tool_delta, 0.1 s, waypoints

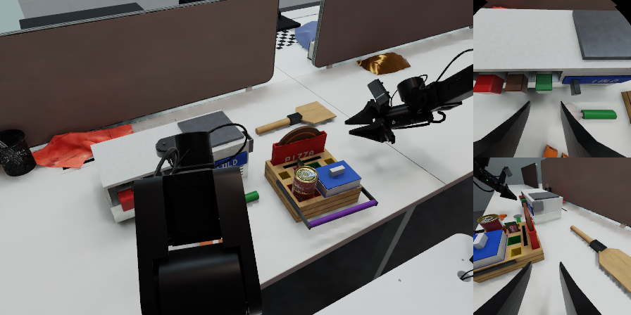R 307 527 740, -96 28 0, 0 0 100, 43. L -116 531 520, -30 69 66, 91 0 42, 45. Camera 631, 0 65 76, 100 0 0

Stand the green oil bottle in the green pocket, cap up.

R500499500500499499501 L506496501504503496501
